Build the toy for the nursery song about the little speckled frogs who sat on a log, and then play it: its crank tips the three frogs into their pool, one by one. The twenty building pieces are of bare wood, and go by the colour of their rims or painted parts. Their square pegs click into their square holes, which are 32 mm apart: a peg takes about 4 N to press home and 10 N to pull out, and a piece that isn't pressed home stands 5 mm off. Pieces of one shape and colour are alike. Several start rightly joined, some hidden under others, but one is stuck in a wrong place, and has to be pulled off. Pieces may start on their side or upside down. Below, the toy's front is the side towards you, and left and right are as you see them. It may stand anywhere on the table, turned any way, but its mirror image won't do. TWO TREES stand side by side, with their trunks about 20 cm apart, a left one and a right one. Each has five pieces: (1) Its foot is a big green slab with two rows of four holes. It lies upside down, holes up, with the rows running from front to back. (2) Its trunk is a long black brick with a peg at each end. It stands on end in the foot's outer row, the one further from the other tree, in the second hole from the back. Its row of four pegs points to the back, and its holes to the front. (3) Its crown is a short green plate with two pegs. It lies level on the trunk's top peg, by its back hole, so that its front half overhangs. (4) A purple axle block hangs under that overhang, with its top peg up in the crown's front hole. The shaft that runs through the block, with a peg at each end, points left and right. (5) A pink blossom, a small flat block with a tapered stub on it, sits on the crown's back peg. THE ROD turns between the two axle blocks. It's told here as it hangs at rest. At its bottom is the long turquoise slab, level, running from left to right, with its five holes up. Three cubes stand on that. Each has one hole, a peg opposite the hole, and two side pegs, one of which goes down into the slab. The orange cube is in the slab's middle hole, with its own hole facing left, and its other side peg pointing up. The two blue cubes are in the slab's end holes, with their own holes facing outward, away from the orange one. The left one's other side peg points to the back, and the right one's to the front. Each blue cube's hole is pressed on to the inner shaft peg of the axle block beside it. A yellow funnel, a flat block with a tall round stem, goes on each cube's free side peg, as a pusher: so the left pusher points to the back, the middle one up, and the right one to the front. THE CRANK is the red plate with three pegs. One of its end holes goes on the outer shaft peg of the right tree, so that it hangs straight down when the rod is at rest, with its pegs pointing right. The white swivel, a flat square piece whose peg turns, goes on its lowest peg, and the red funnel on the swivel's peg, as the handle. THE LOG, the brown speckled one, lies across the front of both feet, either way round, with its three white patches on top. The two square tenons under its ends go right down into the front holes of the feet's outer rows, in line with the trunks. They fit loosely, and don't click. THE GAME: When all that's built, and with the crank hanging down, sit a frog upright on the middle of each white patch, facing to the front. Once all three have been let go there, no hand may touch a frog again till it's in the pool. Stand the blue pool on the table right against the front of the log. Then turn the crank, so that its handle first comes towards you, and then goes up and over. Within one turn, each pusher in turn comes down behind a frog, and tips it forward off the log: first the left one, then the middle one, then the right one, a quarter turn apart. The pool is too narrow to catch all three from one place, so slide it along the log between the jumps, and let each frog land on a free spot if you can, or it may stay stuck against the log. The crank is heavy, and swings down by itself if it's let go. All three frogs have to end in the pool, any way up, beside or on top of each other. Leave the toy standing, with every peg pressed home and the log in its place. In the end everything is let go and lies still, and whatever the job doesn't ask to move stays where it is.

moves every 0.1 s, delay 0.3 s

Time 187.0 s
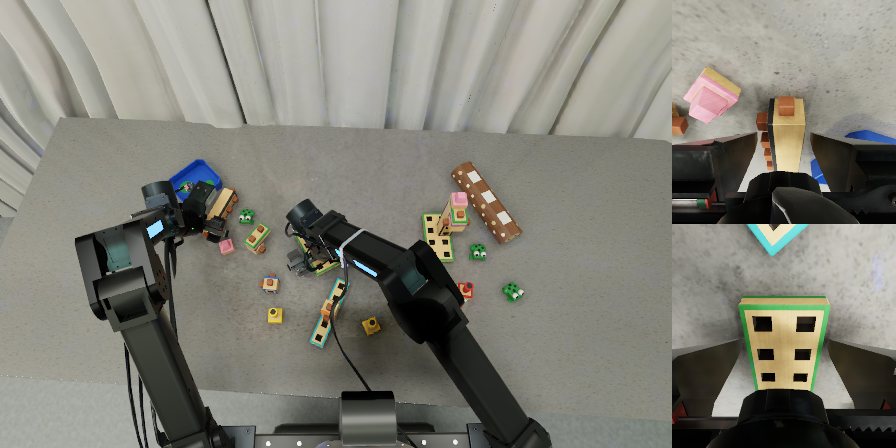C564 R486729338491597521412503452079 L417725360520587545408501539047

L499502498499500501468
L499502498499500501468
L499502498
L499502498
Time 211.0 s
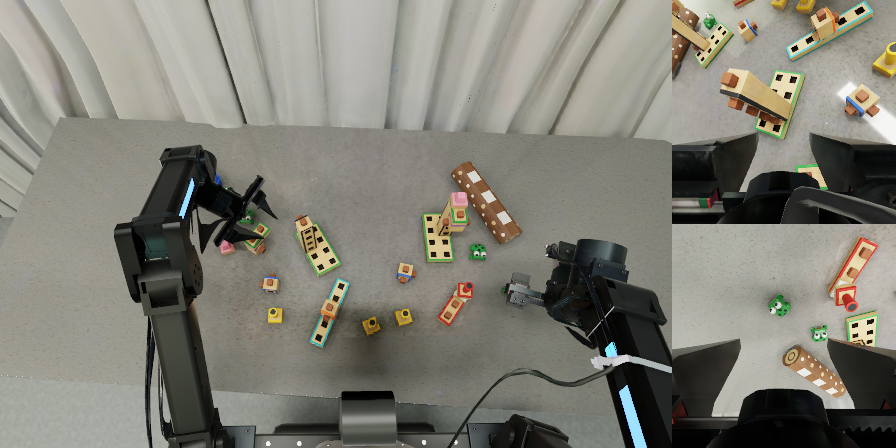C564 R590684296509596527405500531079 L459700344563577488437541433052

L493506498506520509500
L492506498506520509500
L492506498506520508500
L492506499506520508500
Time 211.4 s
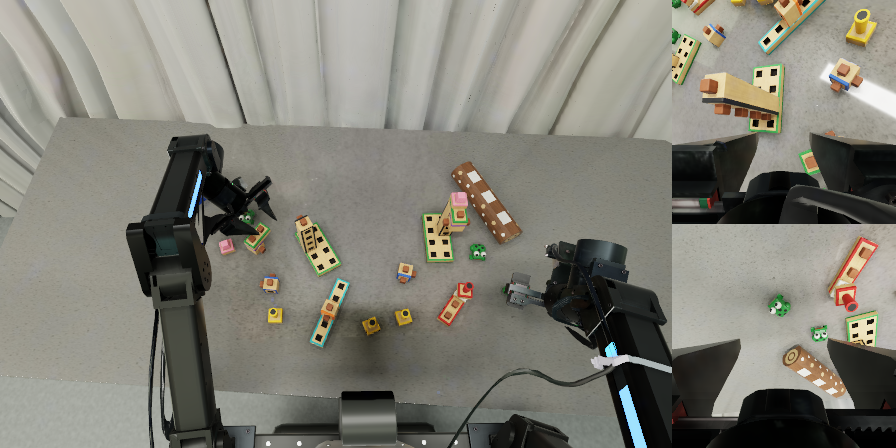C564 R590684296509596527405500531079 L457701345552584482420540455052

L492506499506520509500
L492507499506520509500
L492507500506520509500
L491507502507520509500
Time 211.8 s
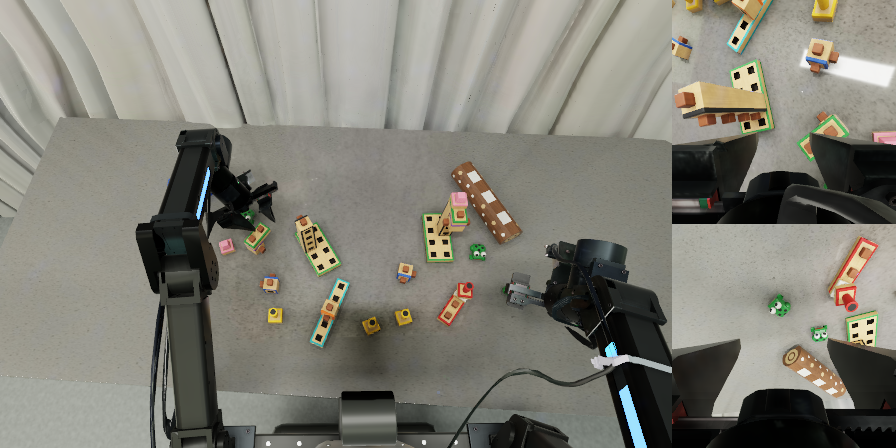C564 R590684296509596527405500531079 L455703347539590480409535479052

L492507503507519509500
L492507502508519508500
L492506503508520508500
L492506504508520508500
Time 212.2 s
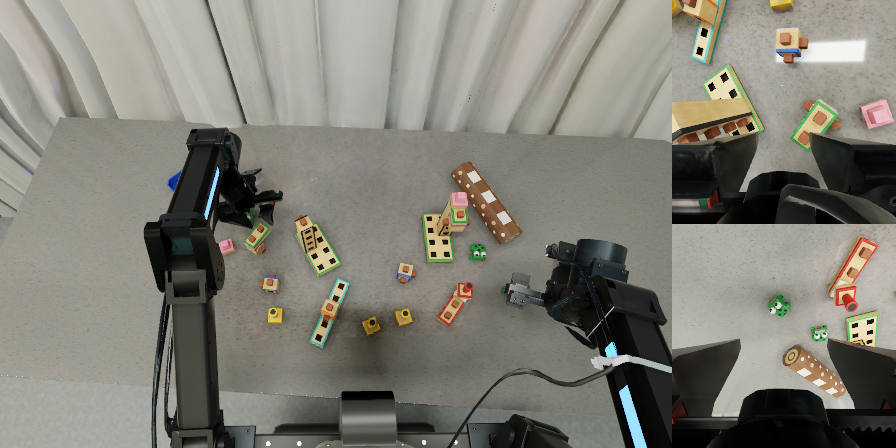C564 R590684296509596527405500531079 L453705347525595481404527505052

L493507503508520509500
L494508503508519509500
L495507504508518508500
L496505503505512505500
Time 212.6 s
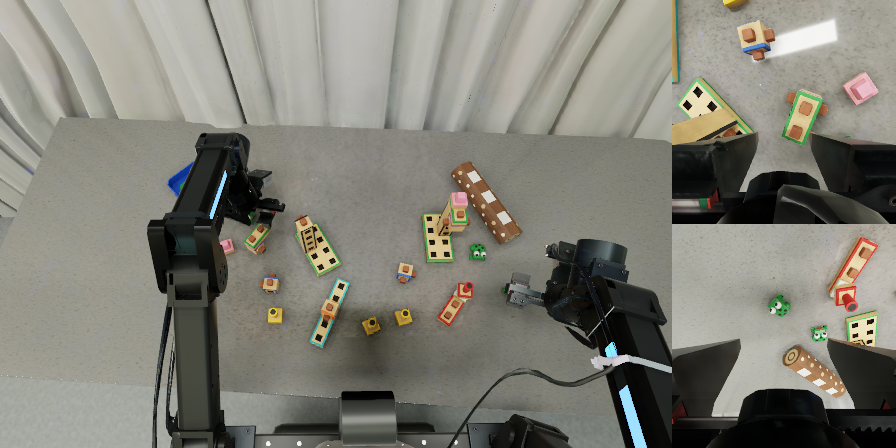C564 R590684296509596527405500531079 L451708348513598486406517530052

L496504501505510505500
L496505500505511505500
L496506501504509505500
L498506501502506503500
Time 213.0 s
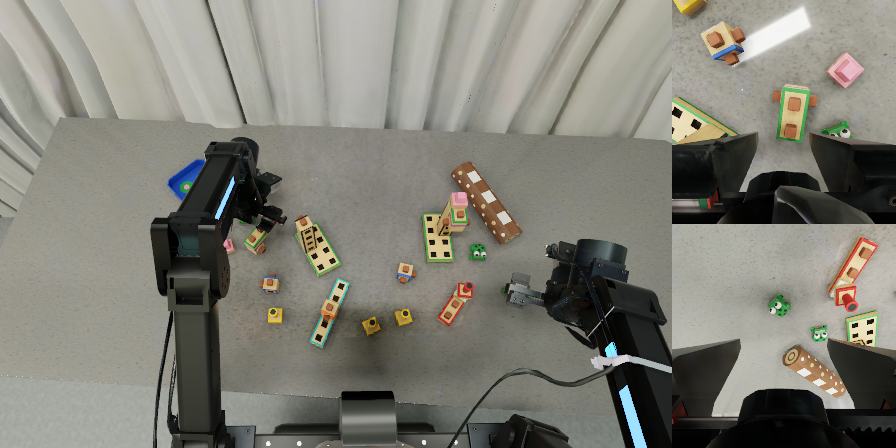C564 R590684296509596527405500531079 L450711349503600493413506549052

L498504500501503502500
L498501499
L498499499
L498498499
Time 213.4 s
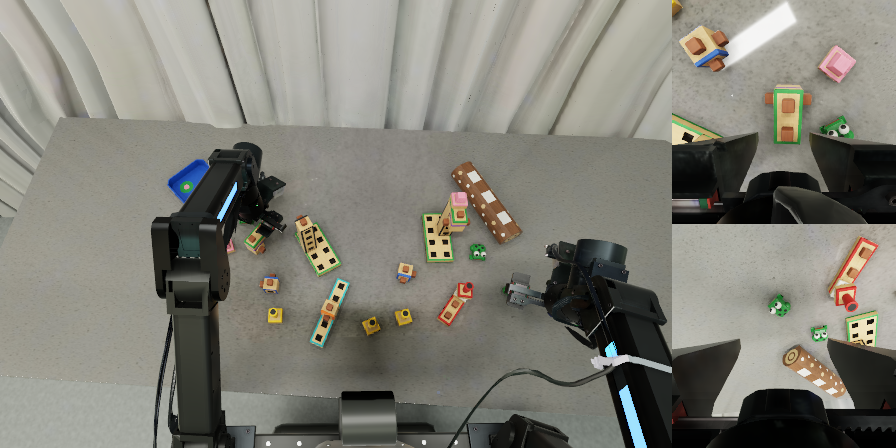C564 R590684296509596527405500531079 L449713350500600497417502556052

L498499499
L498499499
L498498499
L498499499
L498499498
L498499499
L498499499
L498499498
L498499498
L498499498
L498499498
L498499498
L498499499
L498499499
L498499498
L498499498
L498499498
L498499498
L498499498
L498499498
L498499498
L498504499
L498508500
L498511500
L498513499499501502500
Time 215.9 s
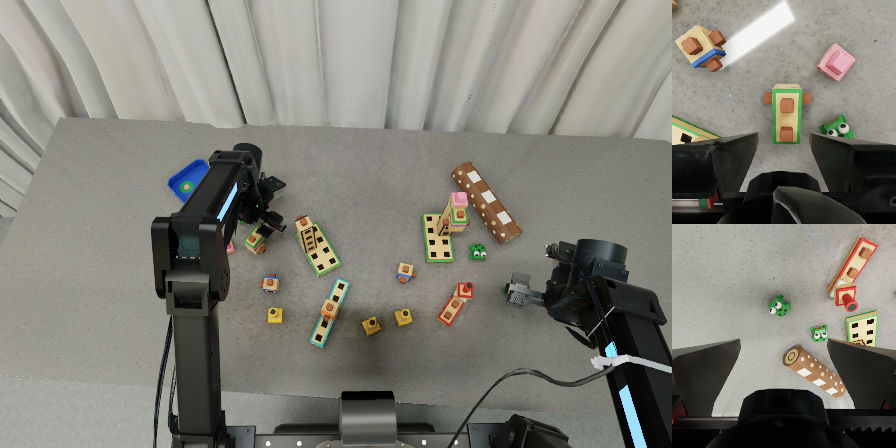C564 R590684296509596527405500531079 L449714350500600498418501557052

L498511499
L499510499
L499509499
L499510498
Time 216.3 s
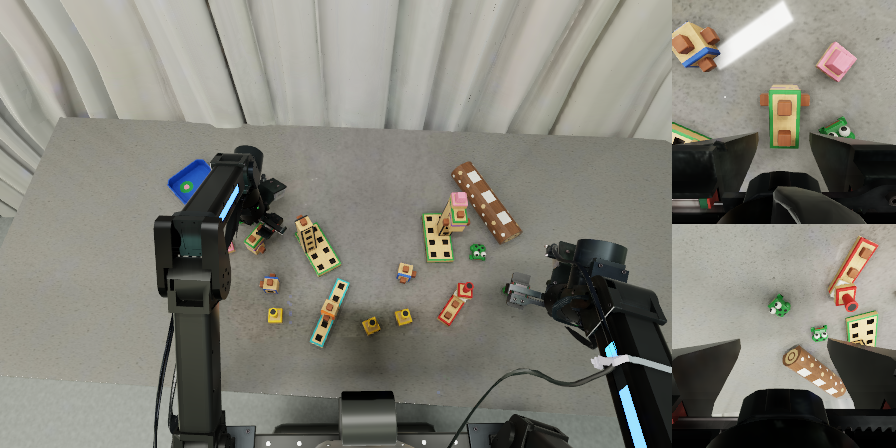C564 R590684296509596527405500531079 L449717350499600498418500557052

L499510498
L499507498
L499504498
L499502498500500501460
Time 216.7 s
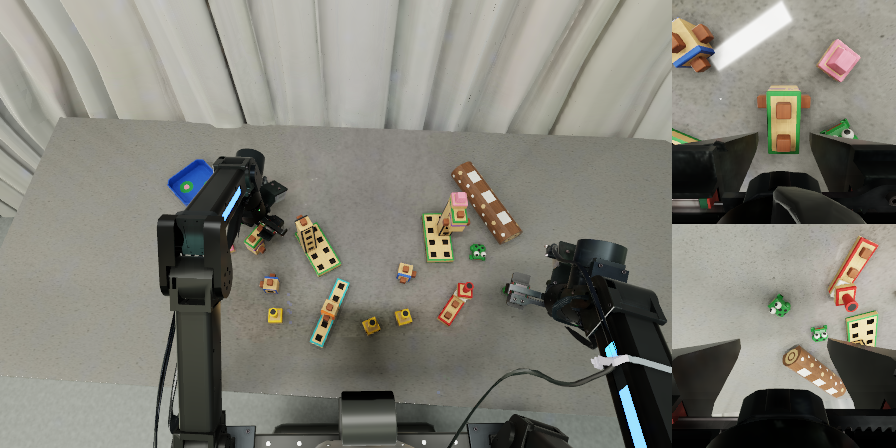C564 R590684296509596527405500531079 L449719350499600498418500558052

L499502498500500501460
L499501499500500500461
L500500500500500500469
L500499499500500500469
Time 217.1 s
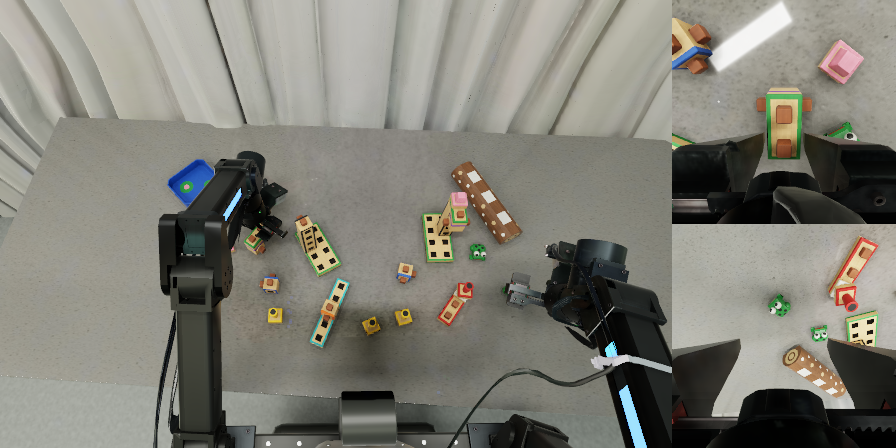C564 R590684296509596527405500531079 L448721350498600498418500558035

L500499499500500500469
hold
hold
hold
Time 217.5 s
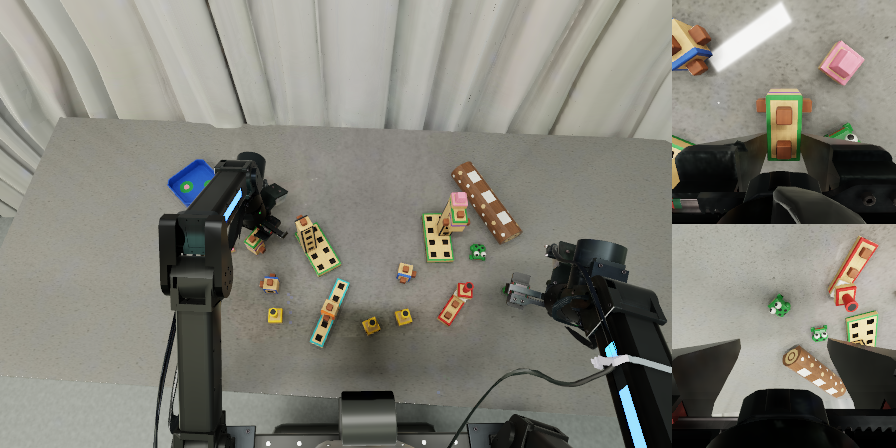C564 R590684296509596527405500531079 L448721350498600498418500558031

hold
L500493500
L500487500
L501475497499495500490
L501466494499490500490
L502465482499484500490
L503469472499480500490
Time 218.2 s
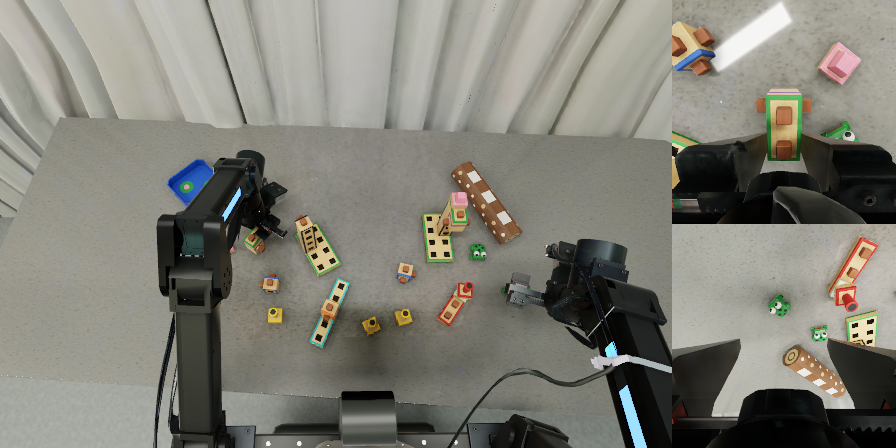C564 R590684296509596527405500531079 L448718350498600498418500557031

L510474470499478500490
L515475474500477500490
L520476480500477500490
L522476484499477500490
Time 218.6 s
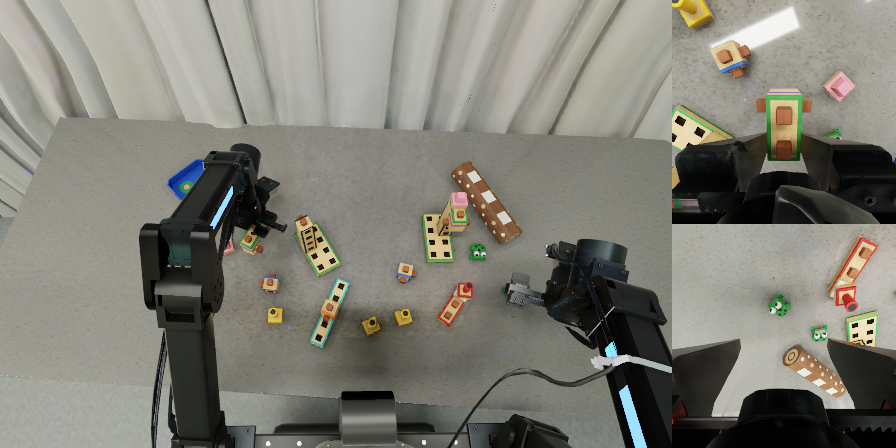C564 R590684296509596527405500531079 L449705343498600497409499541031

L524476487499477500490
L525476489499477500490
L525475493500476500490
L525475494499476501490
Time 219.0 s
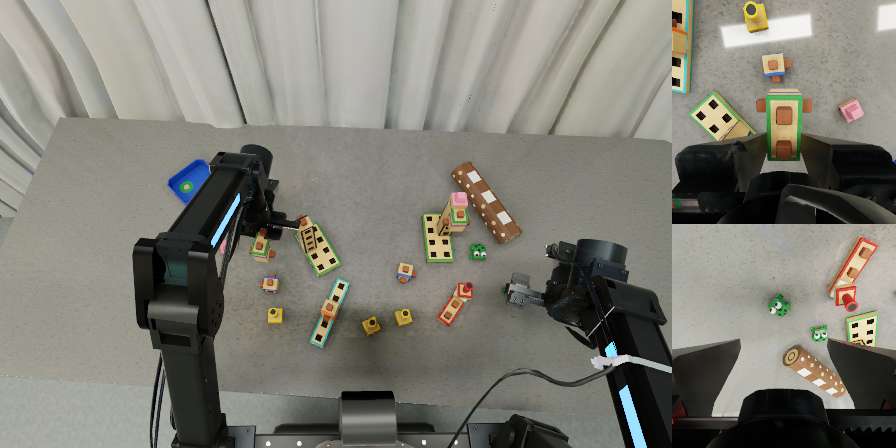C564 R590684296509596527405500531079 L457696336498600497401499516031

L526475497499476501490
L527475500499476501490
L523482509498478501490
L518488516498480501490
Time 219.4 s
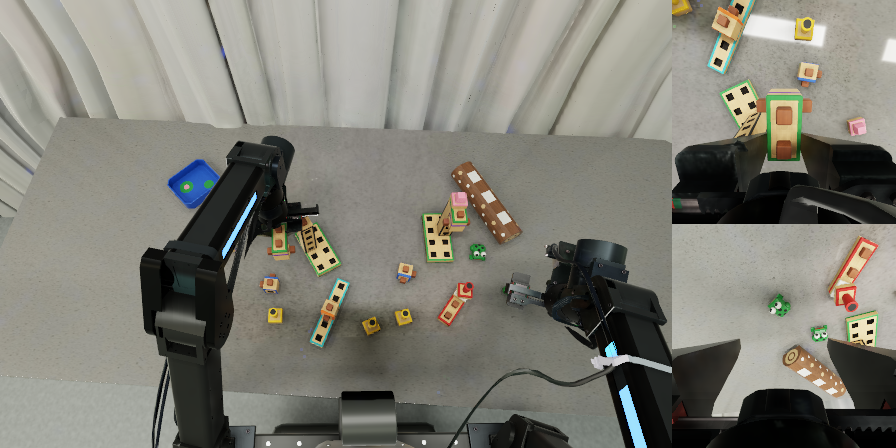C564 R590684296509596527405500531079 L468687334500600497401499489031

L509495510498487501490
L504505508498490502490
L504510510499490502490
L502511509499492501490
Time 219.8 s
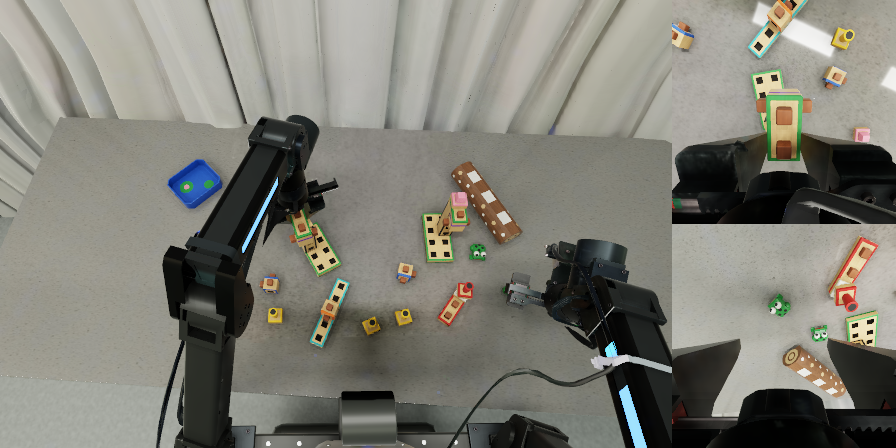C564 R590684296509596527405500531079 L477680339501600497406500466031

L500511504499494501490
L500511502500495501490
L499510502500495501490
L499509502500497501490
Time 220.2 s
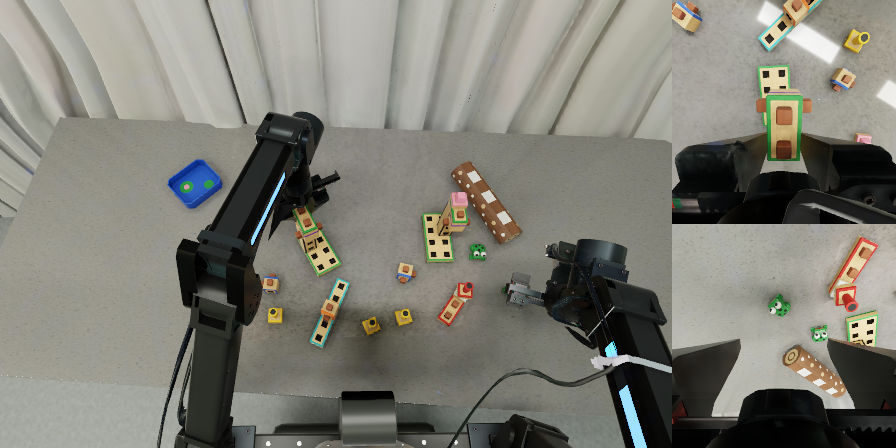C564 R590684296509596527405500531079 L479683342501600496410499457031

L499509501
L498510501
L498508501
L499507501
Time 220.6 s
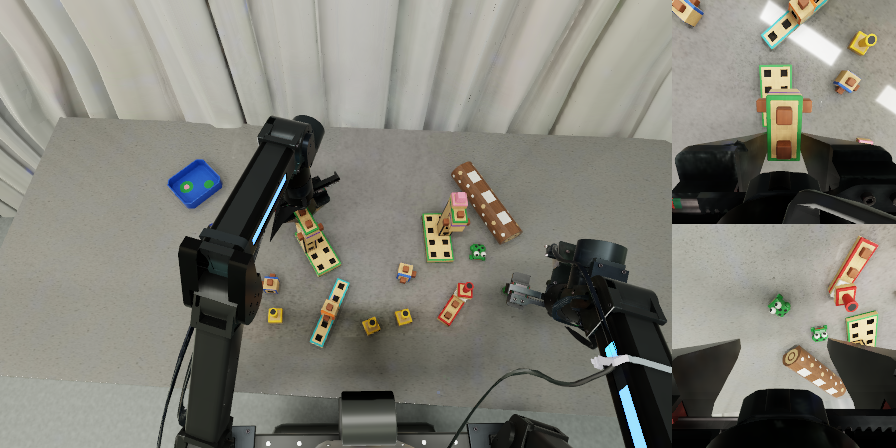C564 R590684296509596527405500531079 L479686342501600496411499454031

L499508501
L498506501
L498504501
L498502500
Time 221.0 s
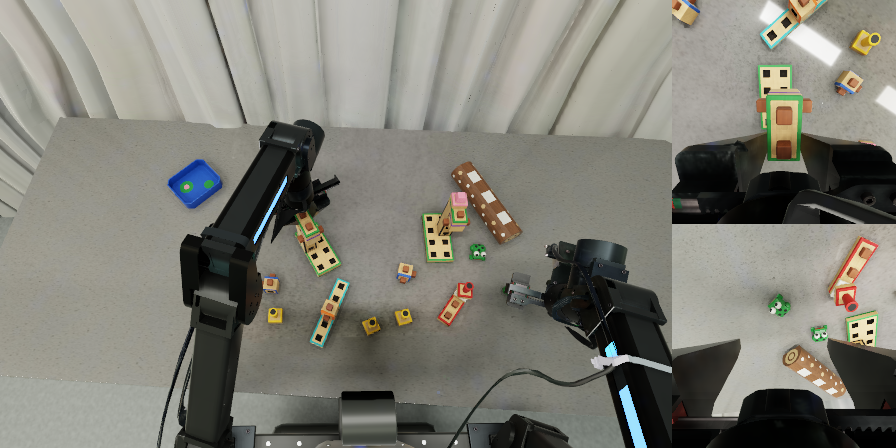C564 R590684296509596527405500531079 L479688342501600496411499454031

L499501500
L499501500
L498501501
L498501501
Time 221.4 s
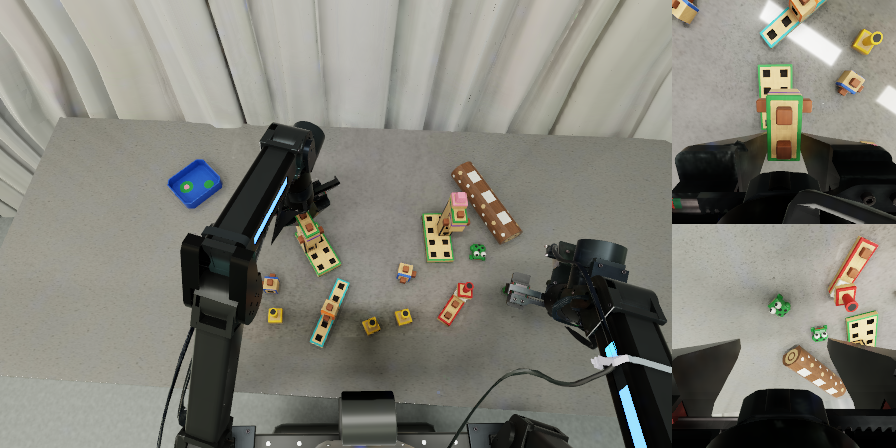C564 R590684296509596527405500531079 L479689342501600496411499453031

hold
L498501500
L498501500
hold
hold
L498501500
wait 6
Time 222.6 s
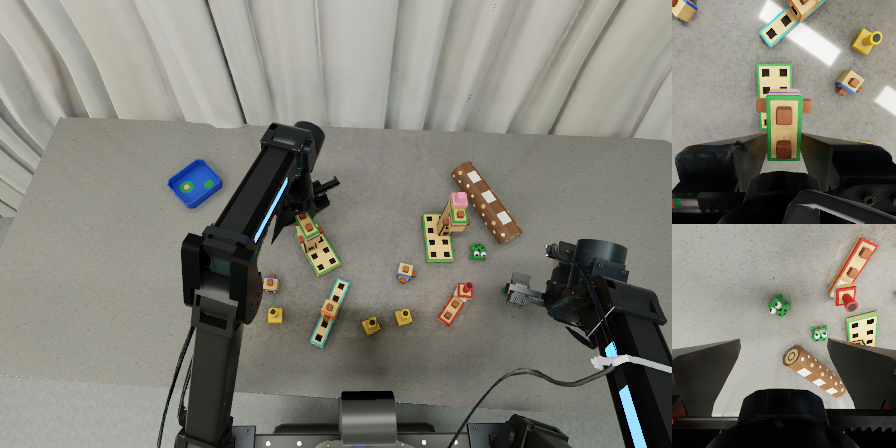C564 R590684296509596527405500531079 L479689342501600496412498453031

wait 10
L500501500
L500502499500499499490
L500504500
L502505500
L502505501
L502506501
L501508500
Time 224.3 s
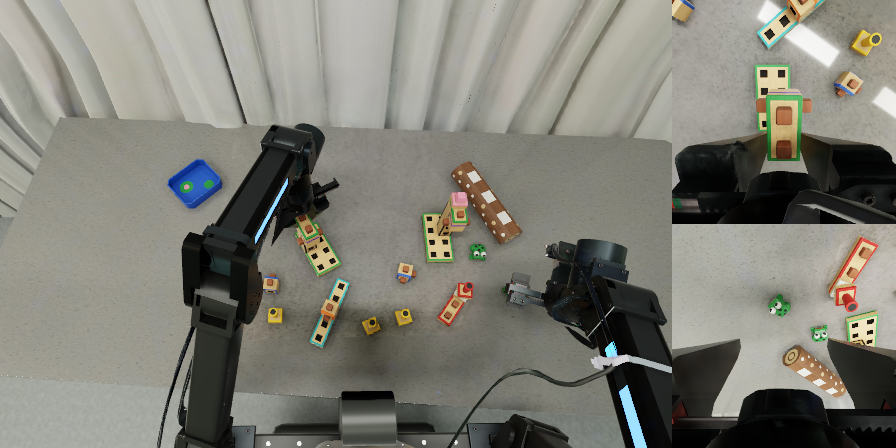C564 R590684296509596527405500531079 L478690342500600495412498453031

L501510498499500500490
L501510497
L500508498
L500508498
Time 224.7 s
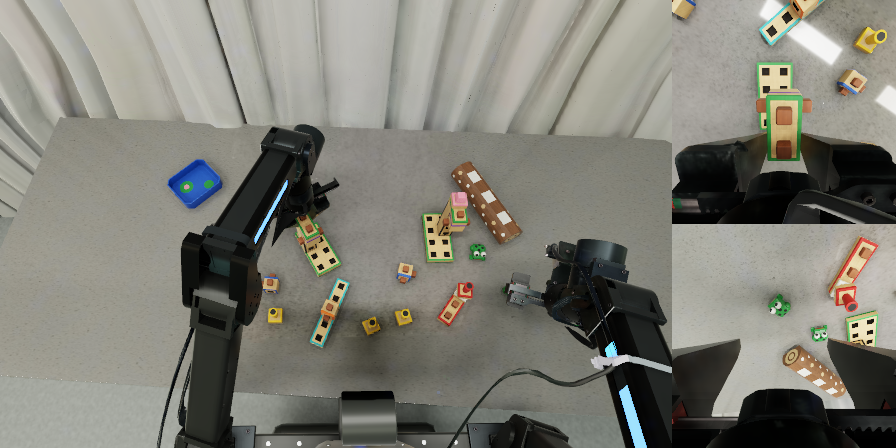C564 R590684296509596527405500531079 L478692342501600496412499452031

L500508498
L499508497
L499509496498500500490
L499509496497500501490
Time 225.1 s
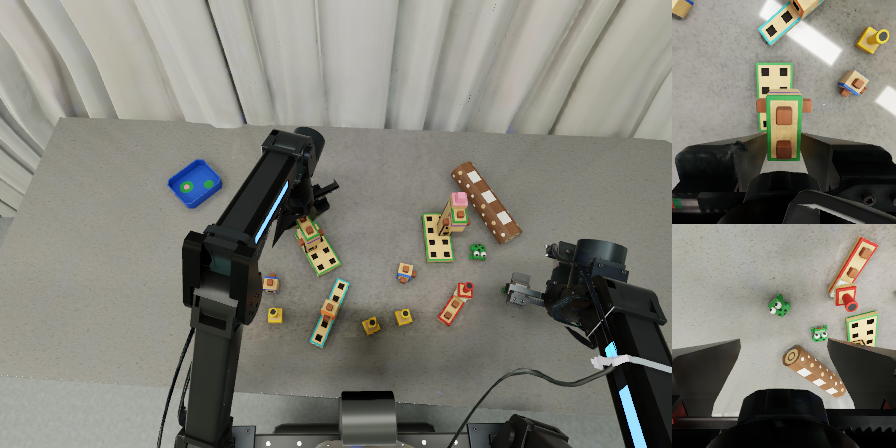C564 R590684296509596527405500531079 L478693342501600496412499452031

L499511495497500501490
L500500500500500500490
hold
hold
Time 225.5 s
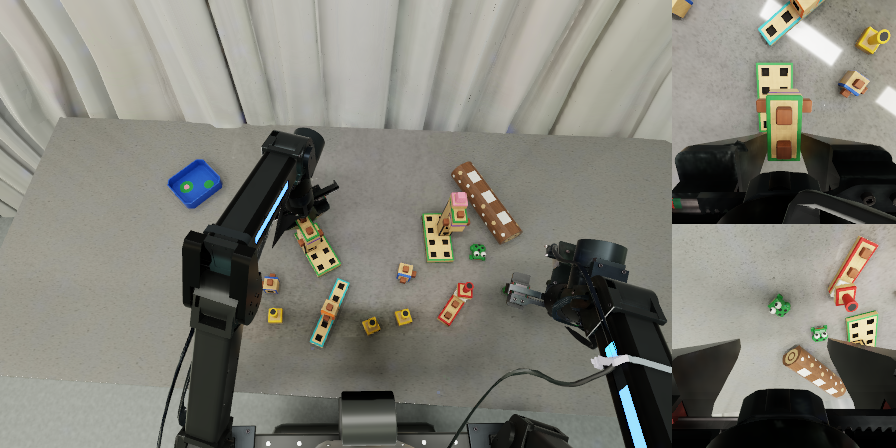C564 R590684296509596527405500531079 L478693342501600496412499452031

L500502499
L500502499499500500517
L500502499499500500517
L500502499500500500515
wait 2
L501497502
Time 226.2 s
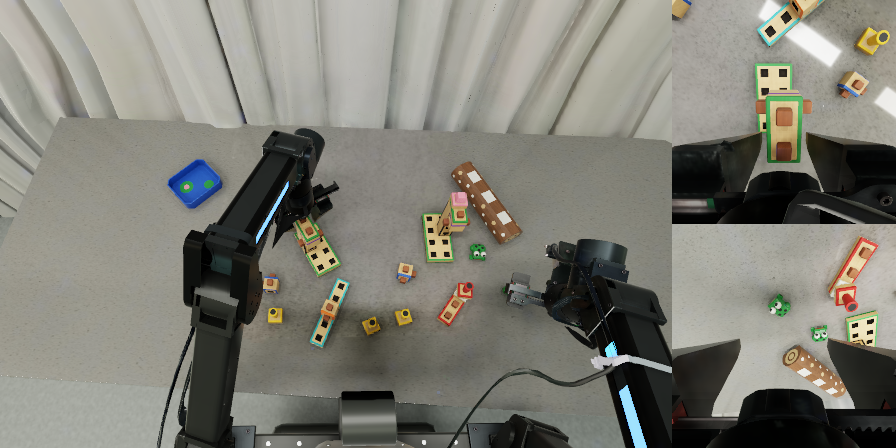C564 R590684296509596527405500531079 L478694342501600495412498452045

L500497501
L500492501
L500486501
L500474501500500500506
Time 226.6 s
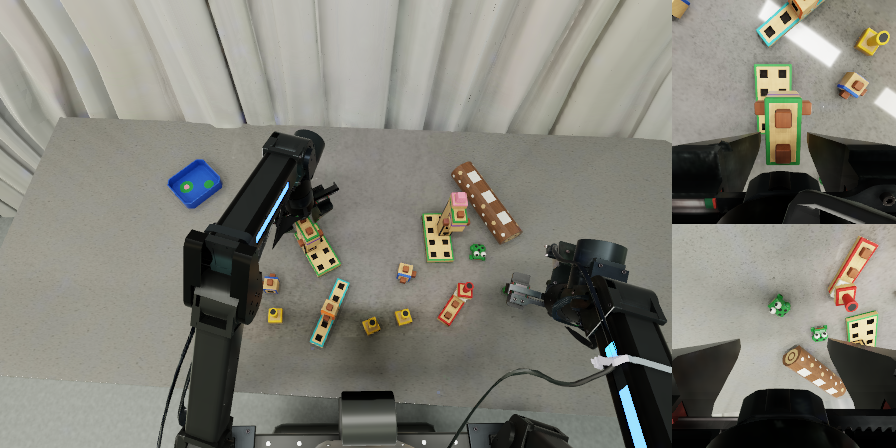C564 R590684296509596527405500531079 L478694342501600495412498452047

L499464500499500500506
L483474497
L468491492
L471499495
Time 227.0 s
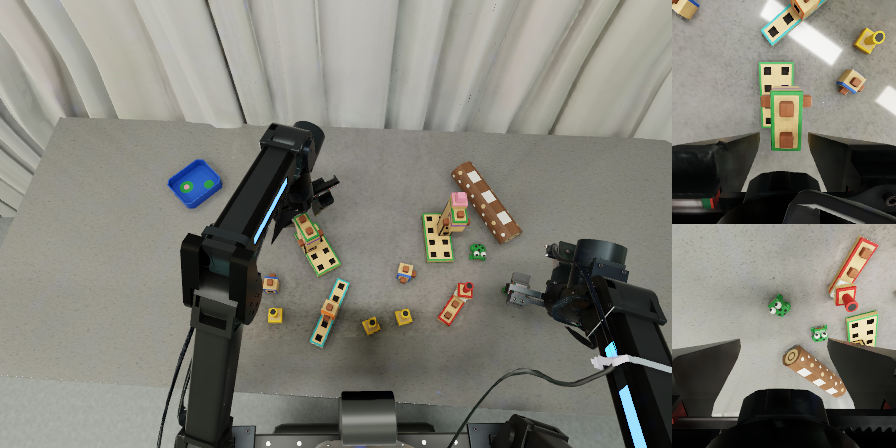C564 R590684296509596527405500531079 L479685344501600498412500452052

L473500499502502501500
L471502498504504501500
L472503499505504501500
L468502502507504502500
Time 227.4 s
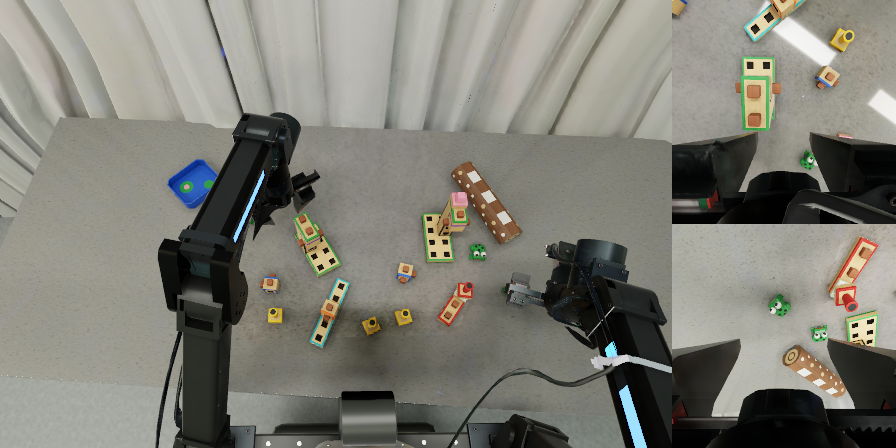C564 R590684296509596527405500531079 L469683341500600495413497451052

L467503501508505502500
L463502500508505502500
L474501502506504502500
L476504503507505502500
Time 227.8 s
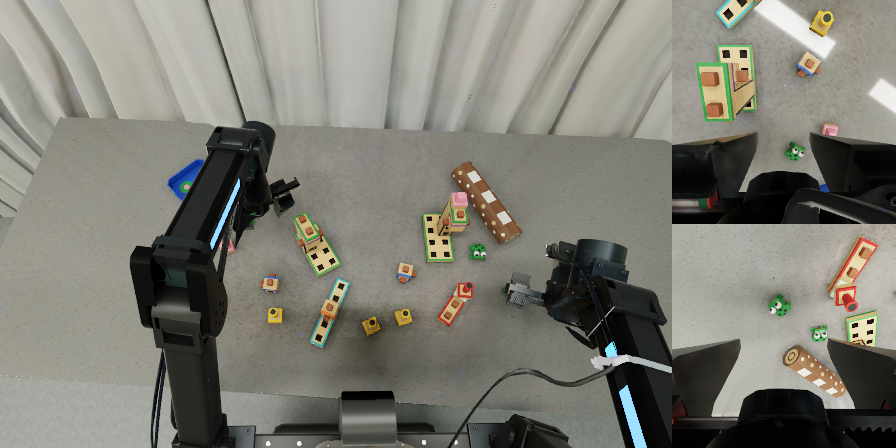C564 R590684296509596527405500531079 L458685339498600500411498454052

L474509501508506502500
L465511501509505503500
L475506504507504503500
L483513505507505502500
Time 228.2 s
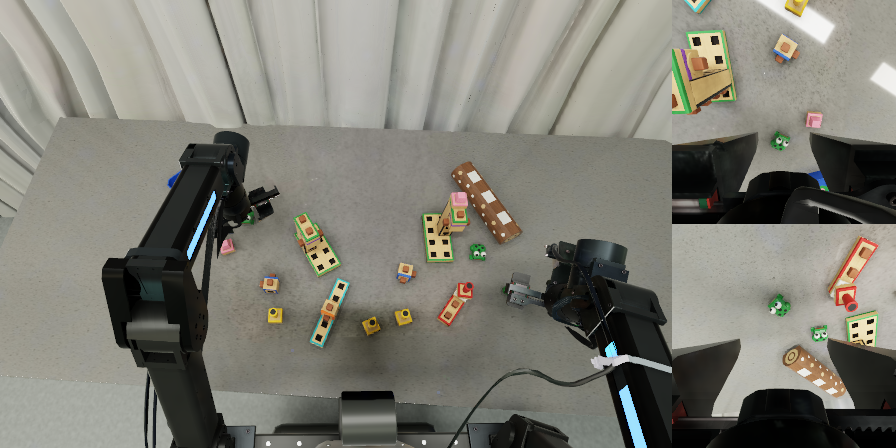C564 R590684296509596527405500531079 L447687338496600506410499457052

L484523503508506502500
L479529502508505502500
L485516505507504502500
L491518508506503502500
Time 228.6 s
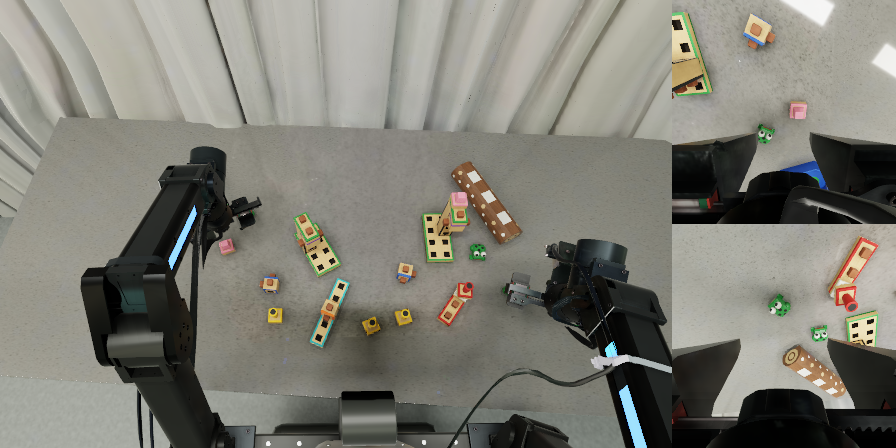C564 R590684296509596527405500531079 L437692337493599514408498461052

L494526507505503501500
L494532505504502500500
L495523505503502500500
L497517507503502500500
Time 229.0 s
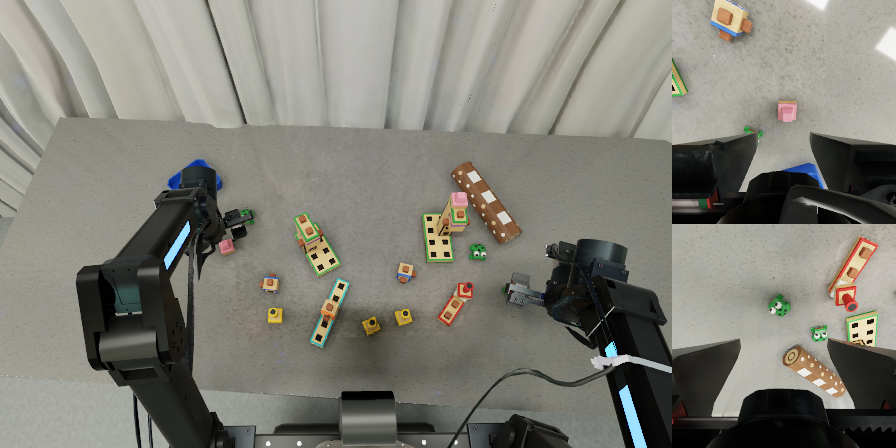C564 R590684296509596527405500531079 L432702337491598520407498463052

L498515507
L498516505
L499513504
L500510504
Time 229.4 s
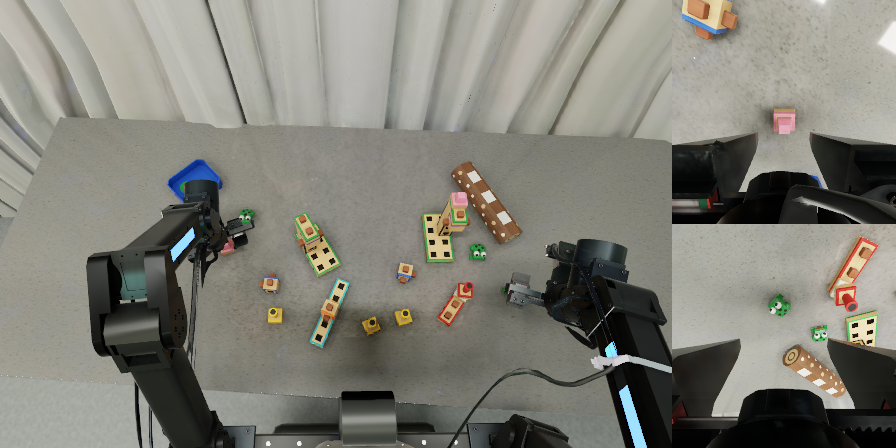C564 R590684296509596527405500531079 L430711338490597521407498464052

L500508504
L500507504
L500507504
L500507504
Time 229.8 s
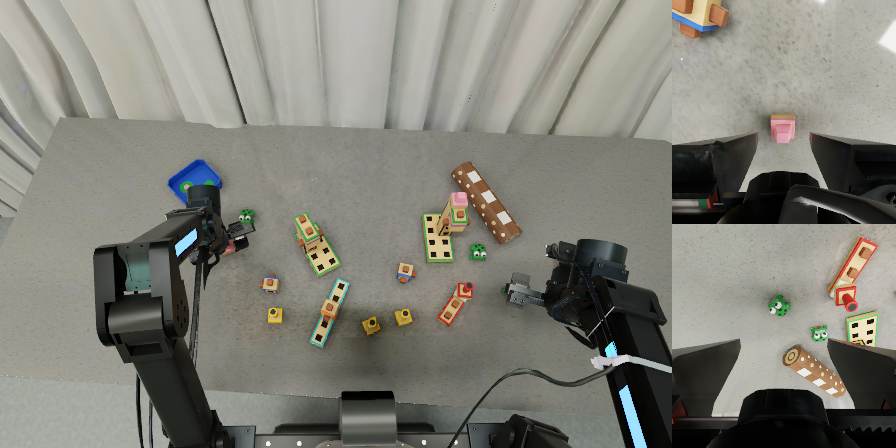C564 R590684296509596527405500531079 L429716338490597522407498464052

L500506504
L500502504
L501500504
L501499503
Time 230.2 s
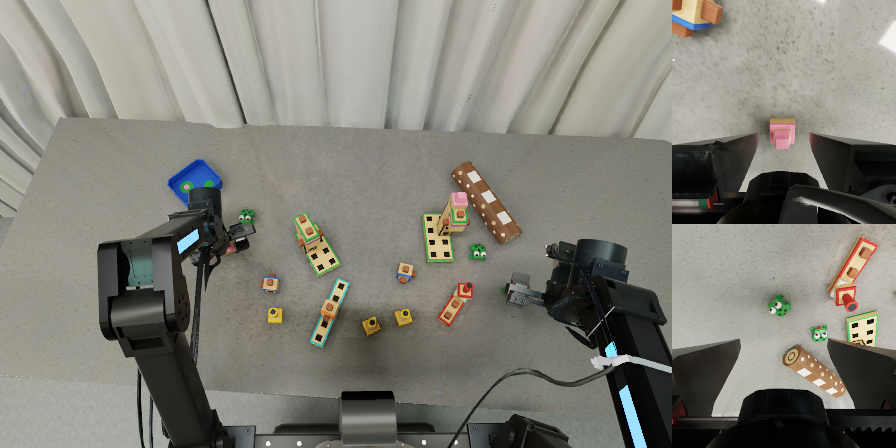C564 R590684296509596527405500531079 L429719339490597521407498464052

L501500502
L502500502
L502500502
L501500502
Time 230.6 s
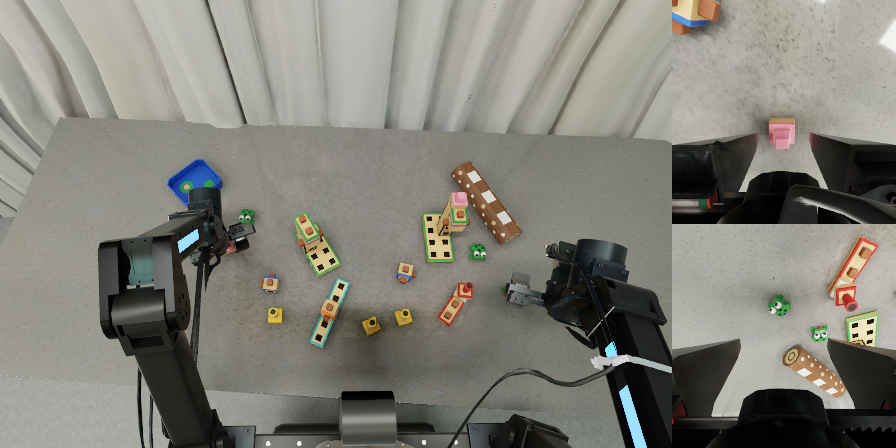C564 R590684296509596527405500531079 L428719339490597522407498464052

L501500502
L502500502
L502500502
L501500502
L501500502
L502500502
L502500502
L501500502
L501500502
L502500502
L501500502
L501500502
L502500502
L502500502
L501500502
L501500502
L502500502
L502500502
L501504503
L501507505
L501511507
L501512508
L501508506
L501507505
L501507506
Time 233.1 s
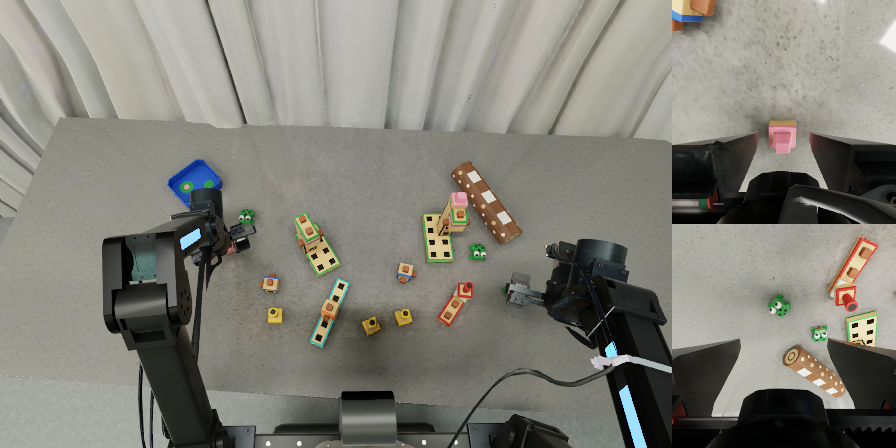C564 R590684296509596527405500531079 L428722340490597521407498464052

L501508505
L501506505
L501506505
L501507505
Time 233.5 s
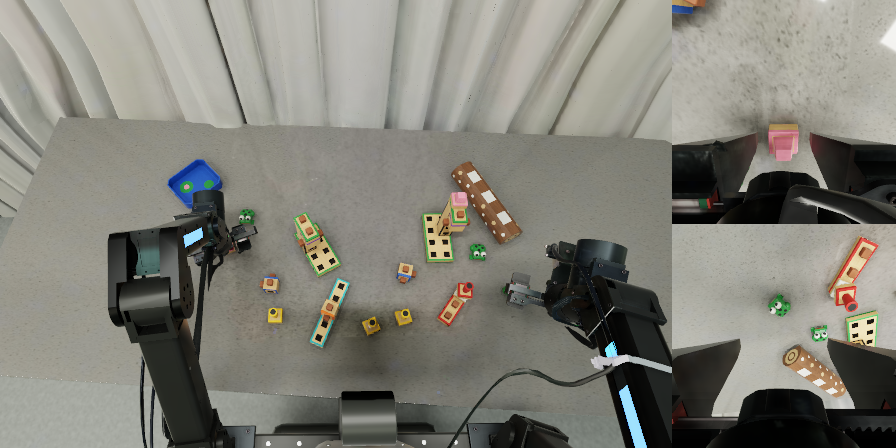C564 R590684296509596527405500531079 L428726341490597521407498464052

L501506504
L501503503
L501500503
L501500503502502499460
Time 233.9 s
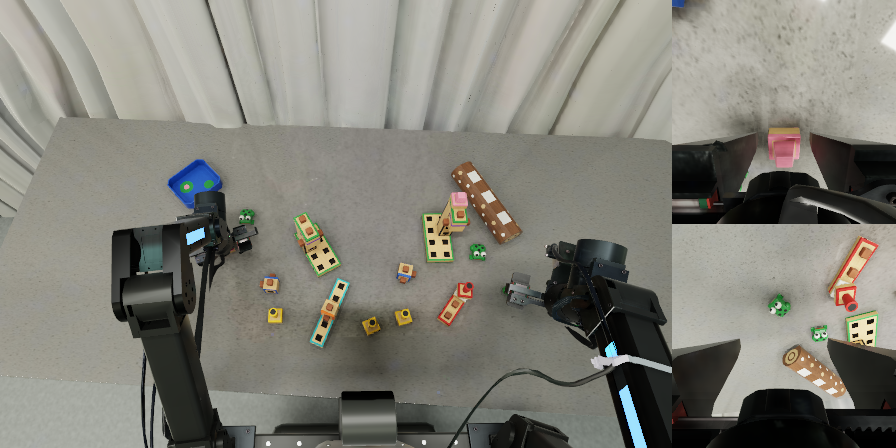C564 R590684296509596527405500531079 L428728342490597521407498464052

L501500502502502499460
L502500502501501499460
L502500502501501499469
L502500502501501499469
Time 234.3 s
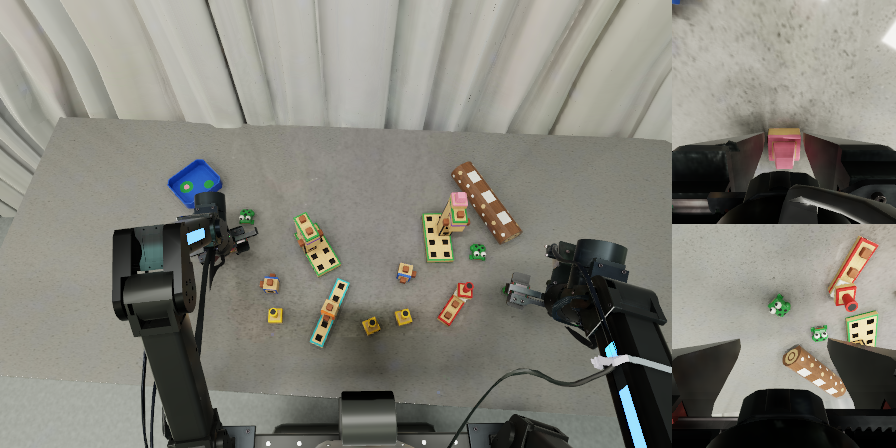C564 R590684296509596527405500531079 L428729342490597522406498465035

L502500501501501499469
L502500501
L502500502
L502500502
L502500502
L502500502
L502500502
L502500502
L502500502
L502500502
L501500501
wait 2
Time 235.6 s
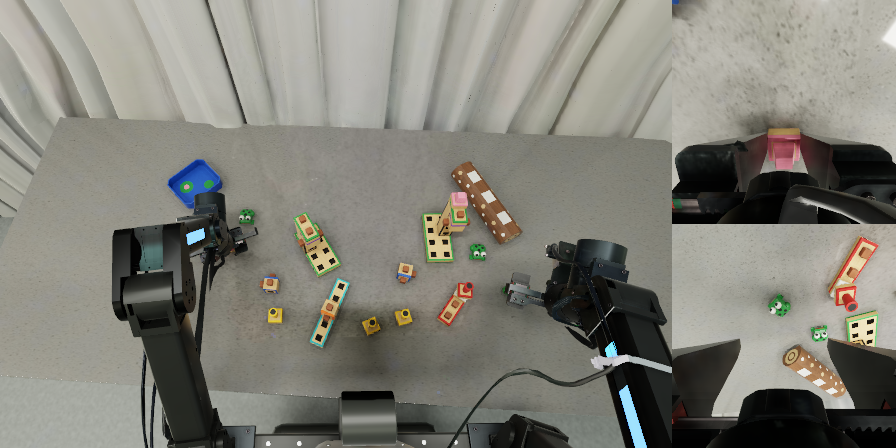C564 R590684296509596527405500531079 L428729342490597523406498465031

hold
L500494499
L500487499
L506473499
L513462500500498500490
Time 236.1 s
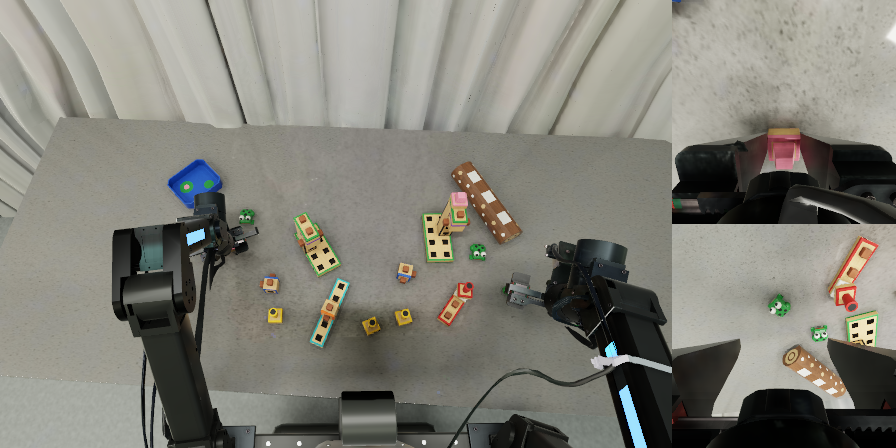C564 R590684296509596527405500531079 L428729343491597524406500466031

L525456499500497500490
L534456497499496500490
L539458495498495500490
L539459495498494500490
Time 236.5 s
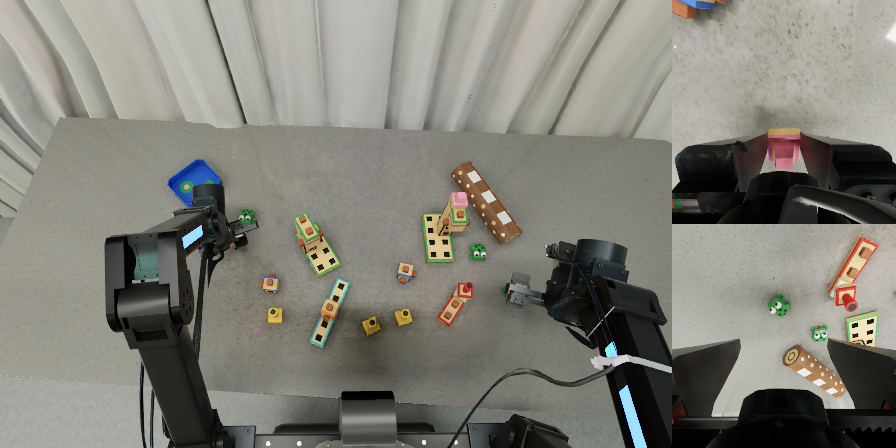C564 R590684296509596527405500531079 L431718343491597524406500465031

L539460494499493501490
L539461494499493501490
L538463494499493501490
L537464495499493501490
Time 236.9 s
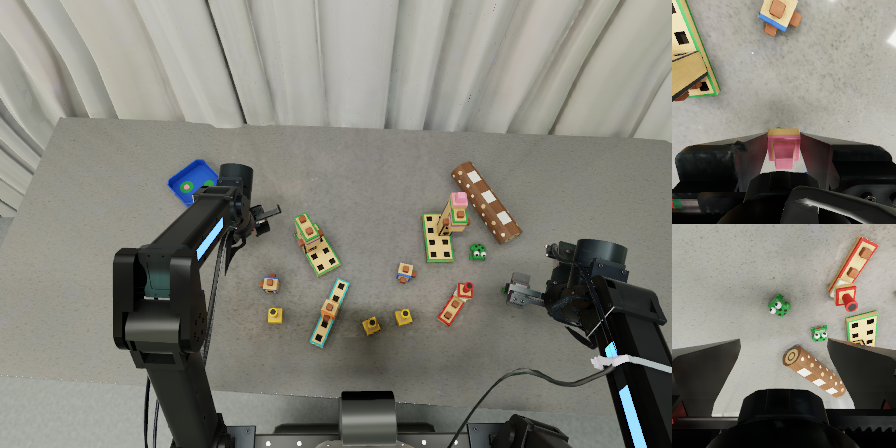C564 R590684296509596527405500531079 L447702343491597524407501463031

L534468495499494501490
L531472495499495502490
L526480495498495502490
L521487495498496502490
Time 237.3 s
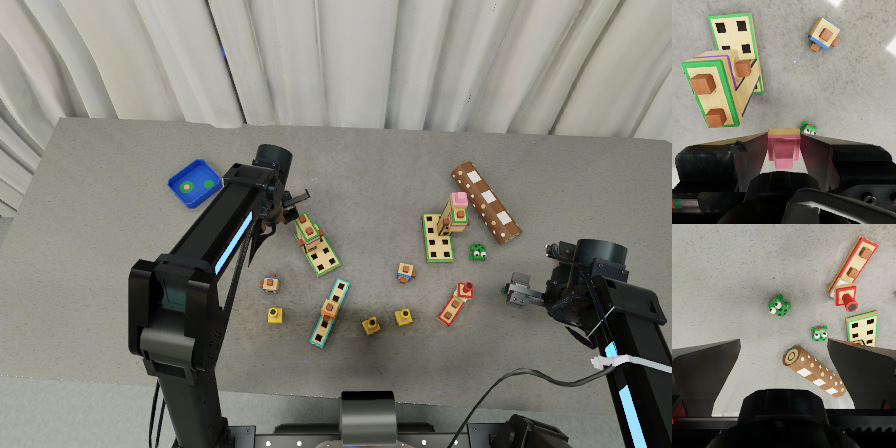C564 R590684296509596527405500531079 L463688343490597524409501458031

L516491496499496502490
L512492497500496502490
L506499498500497502490
L502505499
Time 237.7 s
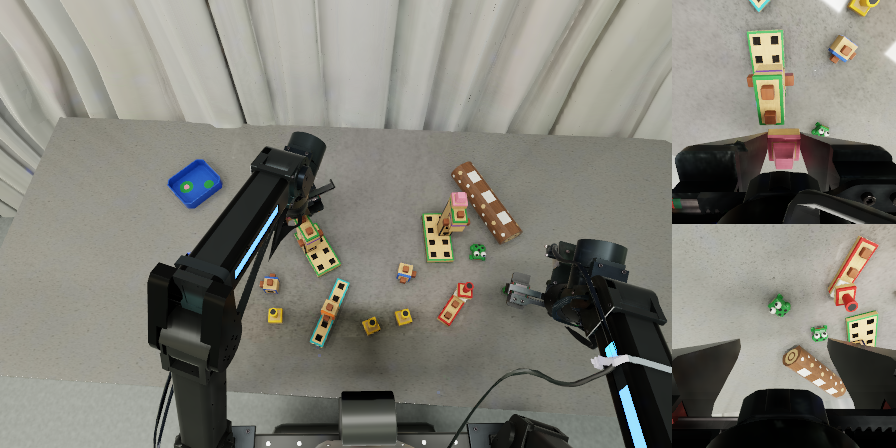C564 R590684296509596527405500531079 L475681342490597522410501455031

L500508500
L500507500
L500507500
L499504501
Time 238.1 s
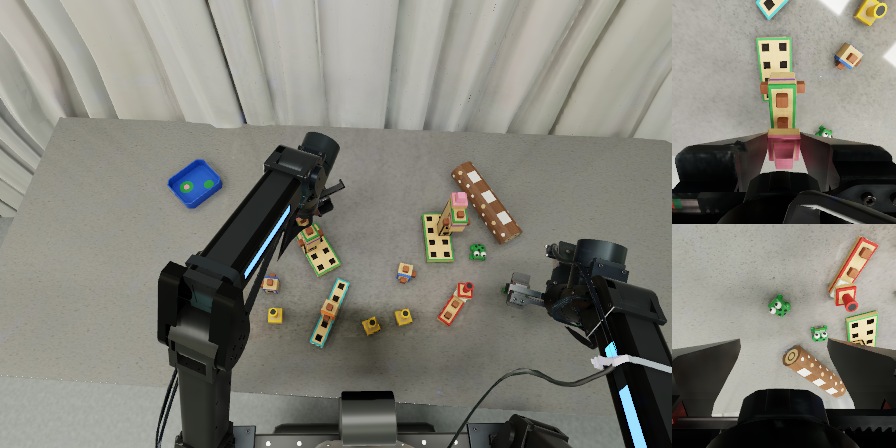C564 R590684296509596527405500531079 L478681341489597522411500454031

L498504501
L497505501
L497504501
L497501501
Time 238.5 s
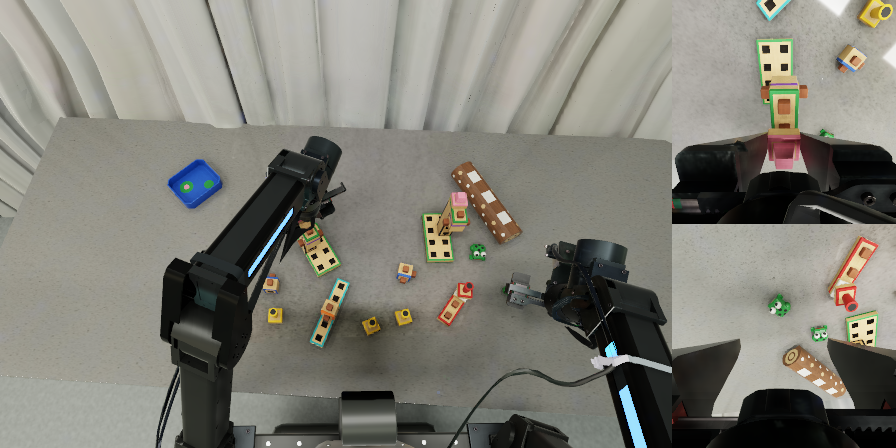C564 R590684296509596527405500531079 L479684341489597522411500454031

L497499500
L497499500
L497499500
L497499501
